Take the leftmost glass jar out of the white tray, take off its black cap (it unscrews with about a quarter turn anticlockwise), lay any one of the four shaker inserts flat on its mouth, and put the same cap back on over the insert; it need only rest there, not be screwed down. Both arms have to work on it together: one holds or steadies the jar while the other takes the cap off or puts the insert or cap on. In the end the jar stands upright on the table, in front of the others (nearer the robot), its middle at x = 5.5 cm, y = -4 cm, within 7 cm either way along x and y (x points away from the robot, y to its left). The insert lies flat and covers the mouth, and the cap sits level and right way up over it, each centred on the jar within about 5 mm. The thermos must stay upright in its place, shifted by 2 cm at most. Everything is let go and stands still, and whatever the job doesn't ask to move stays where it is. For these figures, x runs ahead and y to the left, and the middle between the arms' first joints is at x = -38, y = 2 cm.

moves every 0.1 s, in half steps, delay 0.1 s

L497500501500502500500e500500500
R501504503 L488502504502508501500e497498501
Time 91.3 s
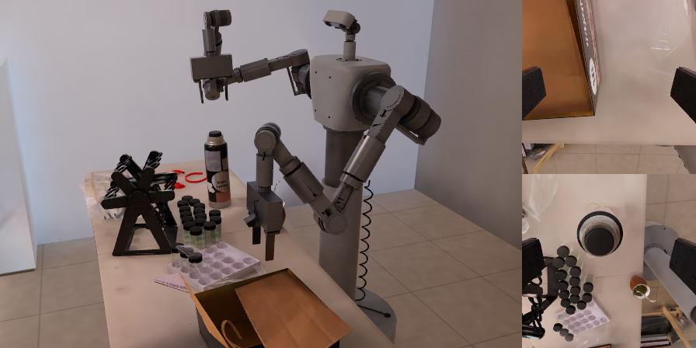C520 R450617785506600500596494527094e442598829 L500681583498600499465500594094e550660589

R501504503 L477506511503516503500e494498504
L465510515507524505500e493498506
L456512520509530505500e489494507
L448514526508536507500e489494507
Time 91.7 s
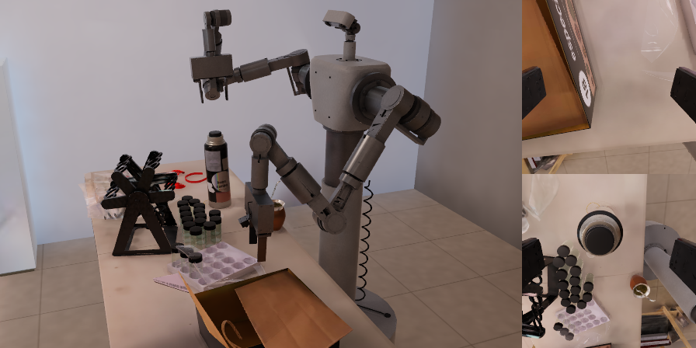C520 R450617785506600500596494527094e442598829 L495683586497600503479496598094e549660589

L442516530509542510500e488494509
L438518535511544510500e486492510
L435518538510546512500e485492512
L434516542510548514500e485492512
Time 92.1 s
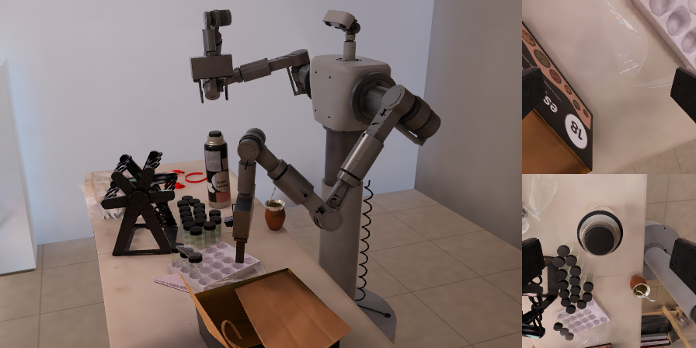C520 R450617785506600500596494527094e442598829 L481688594492599514517488598094e546658591

L431516543511548517500e485490512
L431516543510548519500e485492512
L435516544510546521500e485492512
L437516543510544521500e485492512
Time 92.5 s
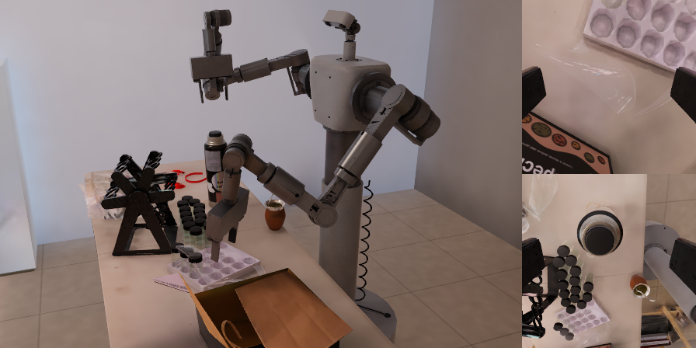C520 R450617785506600500596494527094e442598829 L469691603487596524549486586094e543657593

L441514540508542520500e485490512
L444512537505538521500e485490512
L449510535505534521500e488492510
L455508530504528518500e488492509
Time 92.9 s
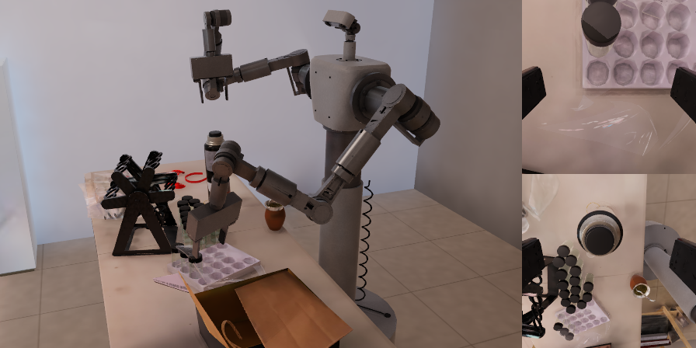C520 R450617785506600500596494527094e442598829 L455694612481592535577492563094e540655596

L461508526503524516500e488492509
L469506521502520513500e491492507
L478504513503512510500e494494504
L485502505502506505500e495496502
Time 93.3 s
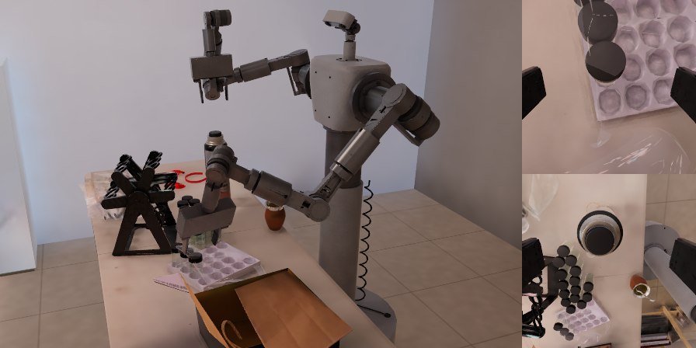C520 R450617785506600500596494527094e442598829 L449696617477589540586499551094e539654597

L493500502e497496501
hold
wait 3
L496512501503500503500e503506503
L491544507511502506500e512520513
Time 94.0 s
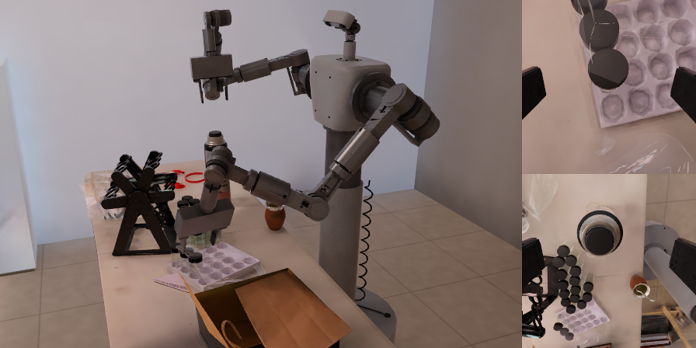C520 R450617785506600500596494527094e442598829 L448696618477588541586500550094e539654598

L488582515520502509500e521536525
L491602520523500513500e529544532
L498598518521496512500e529542532
L502568511514496507500e520528522
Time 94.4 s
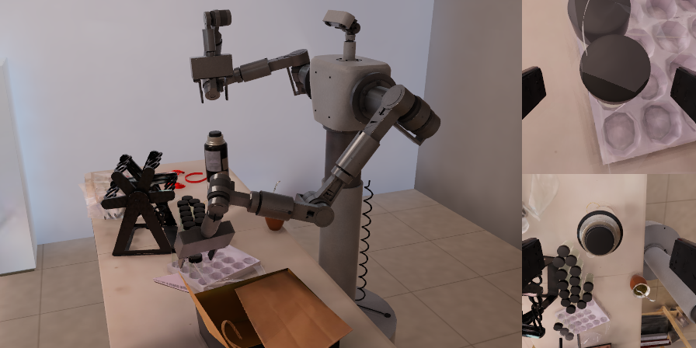C520 R450617785506600500596494527094e442598829 L446712620470580552587500550094e542660602

L501528504e507510509
L499504502
hold
hold
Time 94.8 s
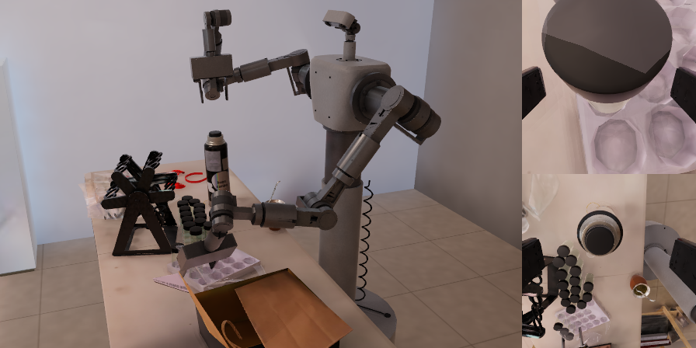C520 R450617785506600500596494527094e442598829 L446719621468577555586499551094e545663605

hold
hold
R500500500500500500466 L500500500500500500460
R500500500500500500466 L500500500500500500460
R500500500500500500484 L500500500500500500460
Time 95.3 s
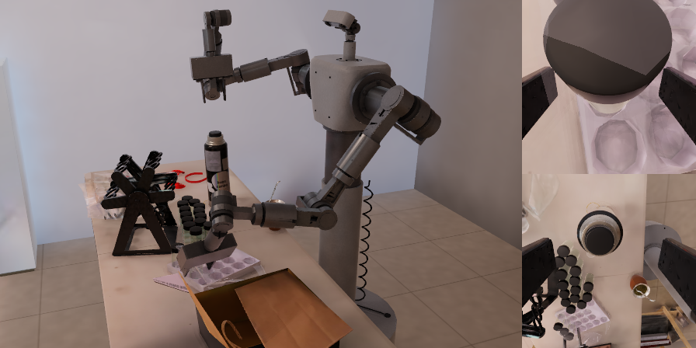C520 R450617785506600500596494527071e442598829 L446718621468577555586499551067e545663605

L500500500500500500469
L500500500500500500482
L500500500500500500492
L500500500500500500492
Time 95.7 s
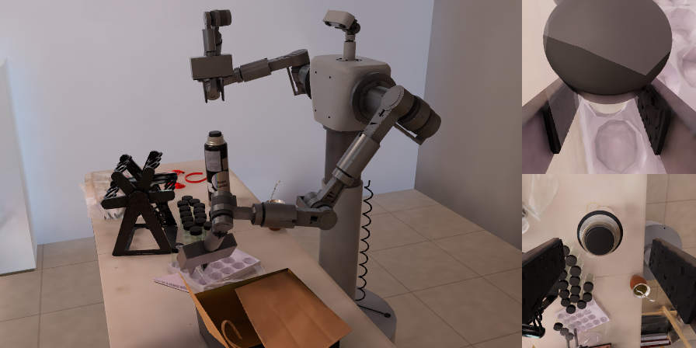C520 R450617785506600500596494527062e442598829 L446718621468577555586499551037e545663605

L500500500500500500492
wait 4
L498476499e497494490
L502418507498504499490e493482466
L517366523497512497490e490466439
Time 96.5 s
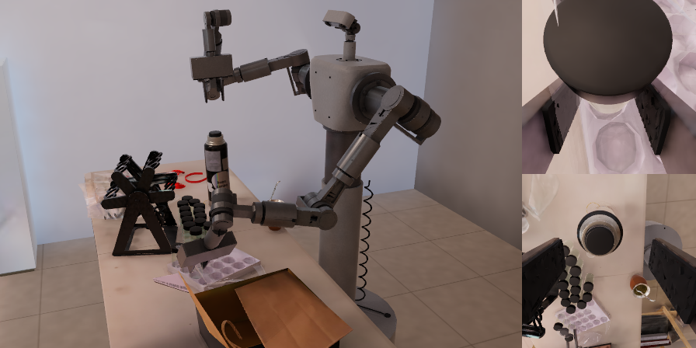C520 R450617785506600500596494527062e442598829 L446714622468577556586499550037e545663603

L542354537496518492490e490456428
L564380540493520489490e492458435
L500500500500500500490
L500500500500500500490
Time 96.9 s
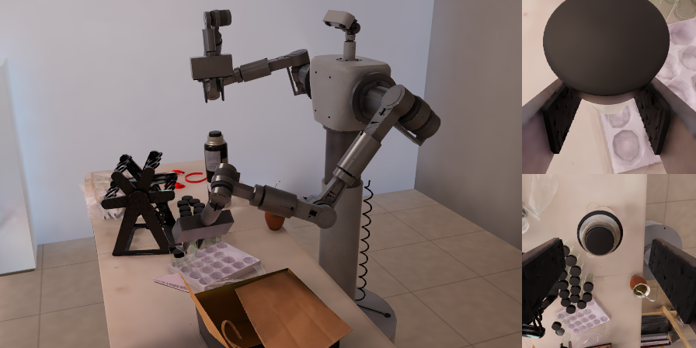C520 R450617785506600500596494527062e442598829 L444701623467577555587503549037e544659598

L491476497498500506490
L498494499
hold
hold
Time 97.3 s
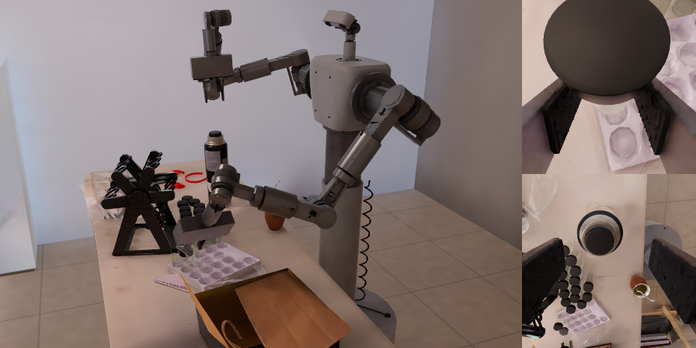C520 R450617785506600500596494527062e442598829 L444700623466577554587504548036e544659597

L508480501e507500486
L538442507503500497490e522498451
L570422519505504493490e537494428
L570444519503506492490e533494440
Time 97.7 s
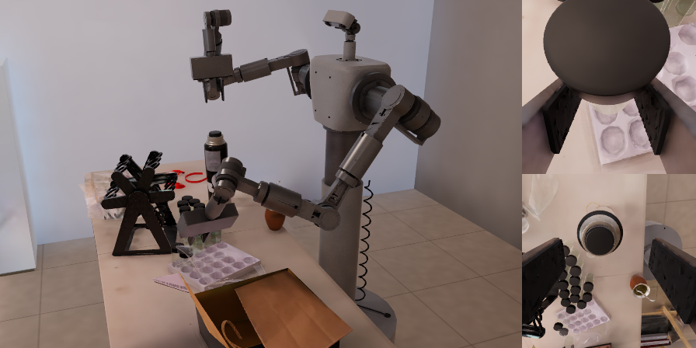C520 R450617785506600500596494527062e442598829 L451689625468576556588501548036e547659592

L535478509e517498472
L508496501
hold
hold
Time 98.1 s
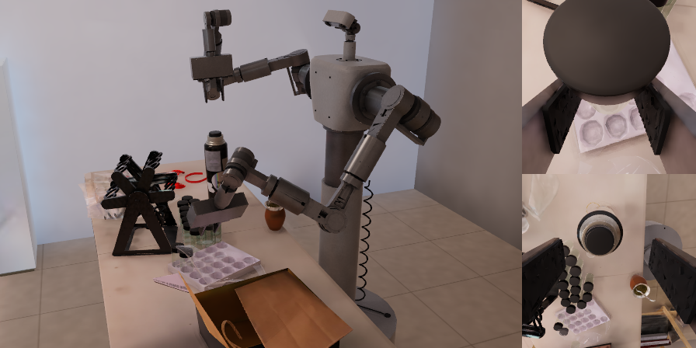C520 R450617785506600500596494527062e442598829 L456686626471577557588499547036e550660589

hold
L507524532496502499490e502514518
L526574620492508493490e506546564
L556610725493516491490e514576620
L581602796495520496490e526588661
L592556813502520505490e537578673
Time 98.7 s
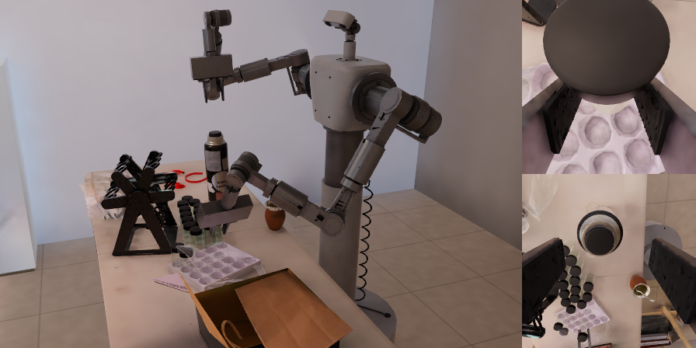C520 R450617785506600500596494527062e442598829 L464703658478581554591498540036e552669603

L584504771509516510490e540556653
L556482674510508508490e529530602
L521488570505502504490e513510541
L504498512
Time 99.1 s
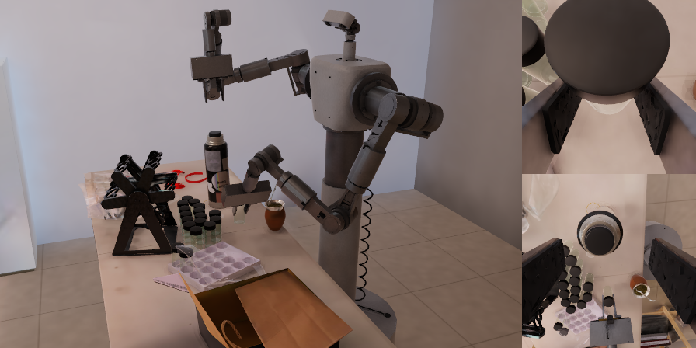C520 R450617785506600500596494527062e442598829 L478705705480577560595500532036e558679629

hold
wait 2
L494528517501494498490e515510518
L490582545501482498490e546526549
L495594549501480498490e557528555
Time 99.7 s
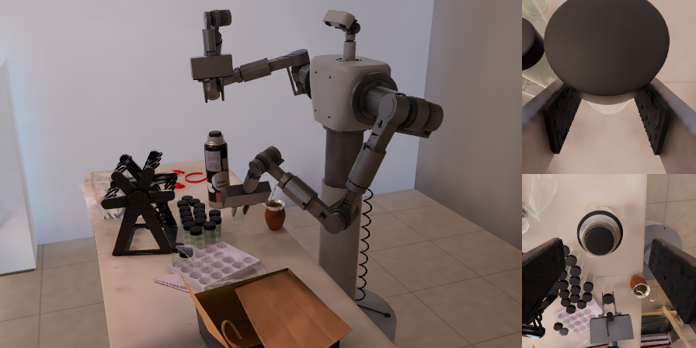C520 R450617785506600500596494527062e442598829 L476709708477577559593501536036e560680632

L503550527501490498490e532516529
L500510506
hold
hold
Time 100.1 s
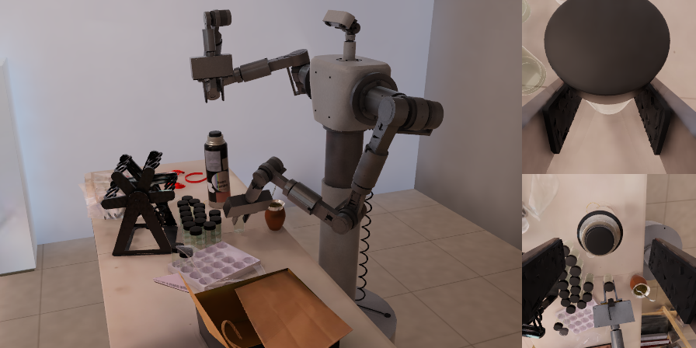C520 R450617785506600500596494527062e442598829 L477719713474577558591499542036e566683638

hold
L500500500500500500514
L500500500500500500513
L500500500500500500505
hold
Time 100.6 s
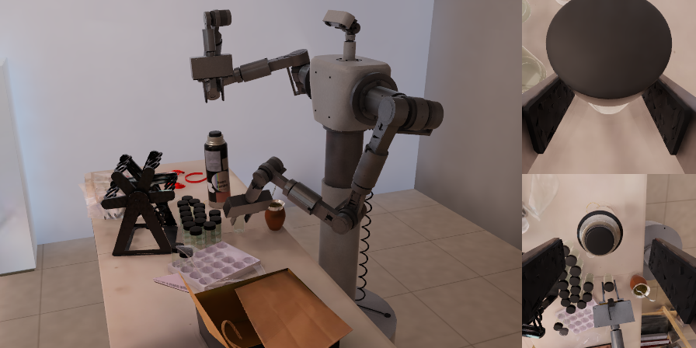C520 R450617785506600500596494527062e442598829 L477719713474577558591499542049e567684637

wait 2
L499500502516500508500
L499498502531500515500
L503502499535500515500e555524437
L502500501537500516500e547518434
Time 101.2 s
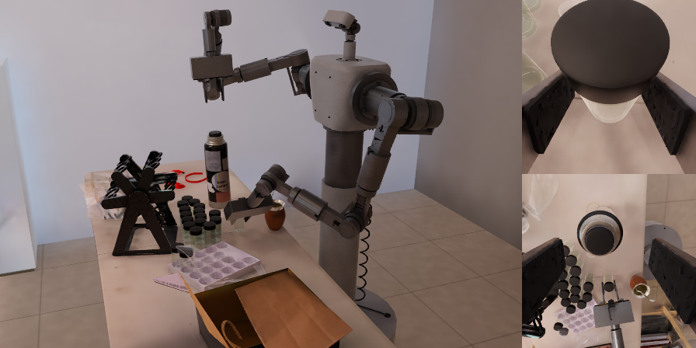C520 R450617785506600500596494527062e442598829 L476717714468563571591500542049e574687633

L501500496535498515500
L501500498535498515500
L500500500537500516500
L501500498538500514500
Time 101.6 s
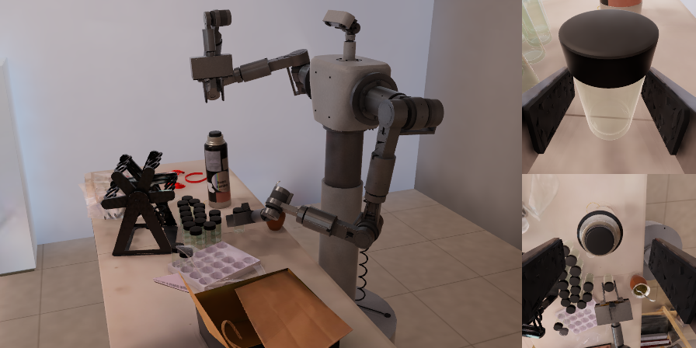C520 R450617785506600500596494527062e442598829 L476717714461537585591501541049e582689624

L501500498521498506479
L500500500506498500479
L500500500500500500491e499498491
L500498500500500500492e497498490
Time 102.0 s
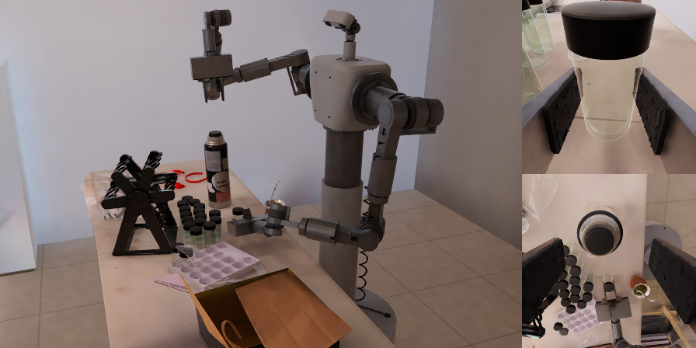C520 R450617785506600500596494527062e442598829 L476717714460528587591499542037e584690622

L498498499500500500492
hold
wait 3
R497504490e500502489
R494514464503502499500e498512459
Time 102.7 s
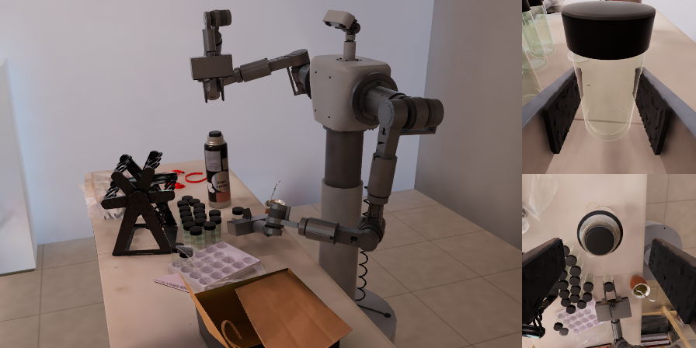C520 R450617784506600500596494526062e442599825 L476717714460528587591500542037e583690621

R493528427507502498500e496522418
R499540393509502499500e501530381
R508548369513502500500e512536355
R519554354514500503500e528538338
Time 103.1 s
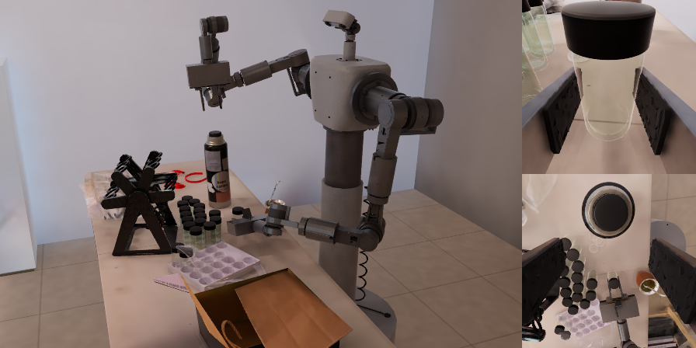C520 R449623768507600505597492524062e443603810 L476717714460528587591499542037e583690621

R533554346514500507500e545536331
R547548349516500510500e559532332
R558538359514500514500e573524341
R565526375511498517500e576516362
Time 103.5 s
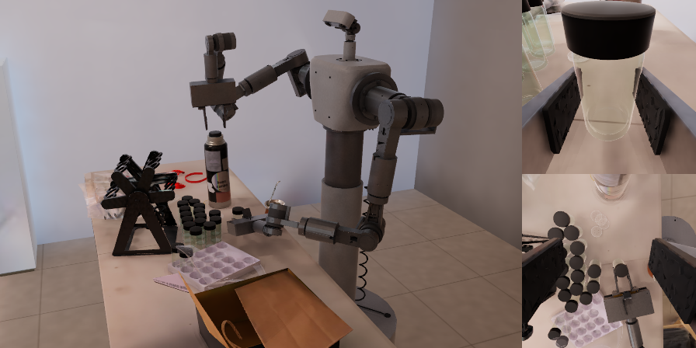C520 R456634737501599517598495522062e452610777 L476717714460528587591499542037e583690621

R561516397507498515500e573508388
R549508424504498512500e560504418
R531502456501500509500e537502452
R513500481e515500482
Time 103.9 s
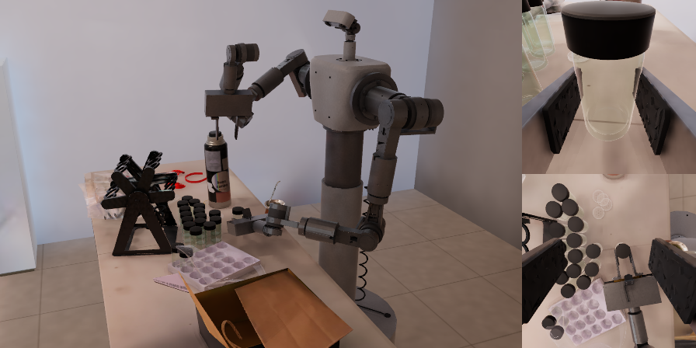C520 R468637717490597521597505522062e465612755 L476717714460528587591499542037e583690621

R503500497
hold
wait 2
R499508497e502506501
R501528492496506499500e506526502
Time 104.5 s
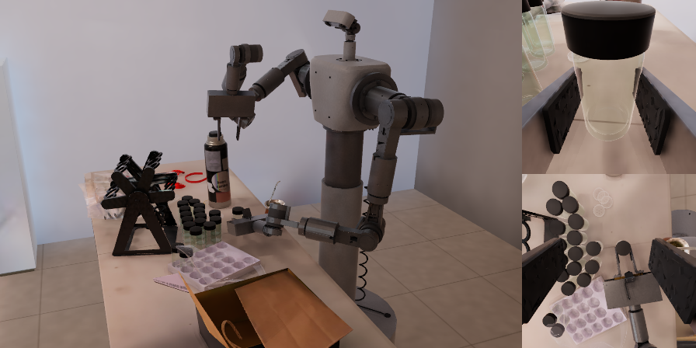C520 R468637717490597521597506522062e467613753 L476717714460528587591499542037e583690621

R502554484491514497500e513552505
R504580478487518495500e523578508
R507600475485524494500e533596510
R511612476485528494500e544606514
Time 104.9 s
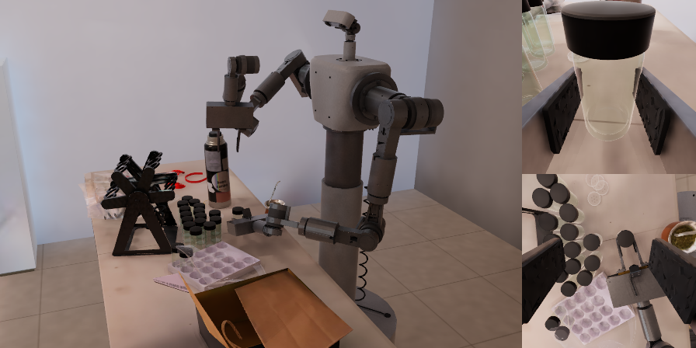C520 R468650713494599515599505511062e470625755 L476717714460528587591499542037e583690621

R514620480485532494500e553612517
R516624485487534495500e564614523
R519624494488536498500e571610526
R521618501490536498500e577604528
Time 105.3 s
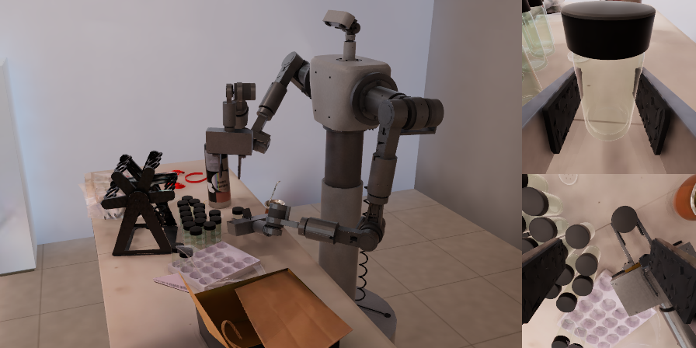C520 R471678709499600505599502483062e483650759 L476717714460528587591499542037e583690621

R521608508492532499500e579590529
R520594514494528500500e575576528
R519578518496524499500e566560524
R517556517498518499500e551542517
